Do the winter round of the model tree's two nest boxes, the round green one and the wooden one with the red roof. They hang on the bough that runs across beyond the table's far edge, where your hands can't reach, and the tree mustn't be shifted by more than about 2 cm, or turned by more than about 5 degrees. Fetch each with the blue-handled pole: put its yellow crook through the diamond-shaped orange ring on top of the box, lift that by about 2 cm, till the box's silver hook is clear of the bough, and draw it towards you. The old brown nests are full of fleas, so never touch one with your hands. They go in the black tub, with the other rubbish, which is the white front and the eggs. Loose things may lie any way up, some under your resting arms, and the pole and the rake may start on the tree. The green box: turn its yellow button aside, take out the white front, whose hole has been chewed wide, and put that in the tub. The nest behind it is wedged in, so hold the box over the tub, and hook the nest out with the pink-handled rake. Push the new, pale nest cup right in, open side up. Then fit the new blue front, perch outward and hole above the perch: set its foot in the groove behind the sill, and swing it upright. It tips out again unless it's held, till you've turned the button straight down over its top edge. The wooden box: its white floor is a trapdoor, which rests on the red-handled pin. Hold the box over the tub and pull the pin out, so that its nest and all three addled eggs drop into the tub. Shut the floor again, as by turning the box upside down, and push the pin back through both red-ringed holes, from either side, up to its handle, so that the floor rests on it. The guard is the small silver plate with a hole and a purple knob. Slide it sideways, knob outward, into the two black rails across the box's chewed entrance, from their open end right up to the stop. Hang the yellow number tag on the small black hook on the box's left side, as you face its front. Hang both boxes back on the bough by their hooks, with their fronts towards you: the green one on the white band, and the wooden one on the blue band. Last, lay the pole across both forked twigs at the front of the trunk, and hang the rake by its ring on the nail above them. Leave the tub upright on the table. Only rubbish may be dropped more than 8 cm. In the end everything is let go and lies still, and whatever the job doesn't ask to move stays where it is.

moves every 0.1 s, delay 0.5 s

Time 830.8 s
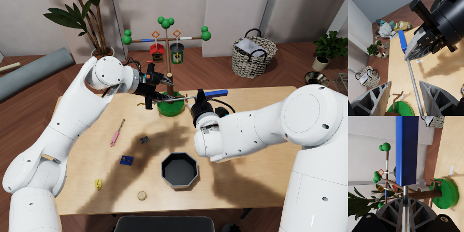C555 R519678399489537592508593464003e561589312 L498669395576560523492544411039e413648312

R510500504497501500497 L507499504502503501500
R509500503497500501497 L507499503502503502500
R510500504 L507499503502503502500
R510500504498501500497 L507499503502503501500
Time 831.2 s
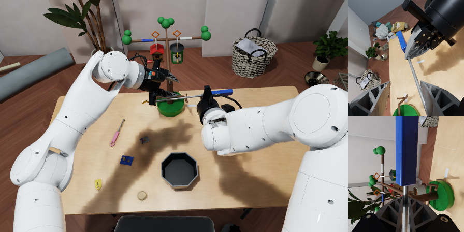C555 R523679401489541591506591460003e563588310 L501668397576562521486546413039e417646315

R506500502 L504500502
R503498502497510518497 L502500501
R502500501494518536497
R500500500494521541497 L502500499
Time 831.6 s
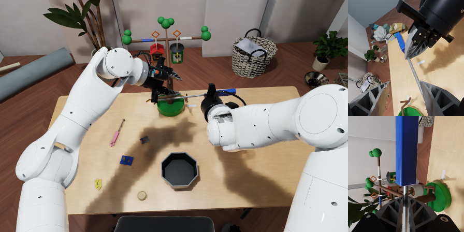C555 R527679402489545589505590456003e566587309 L504668399576562519481549415039e421644317

R499500500494521541497 L502500499
R497500500494521542497 L502500499
R500497502495522542497 L501502499
R499499501495521541497
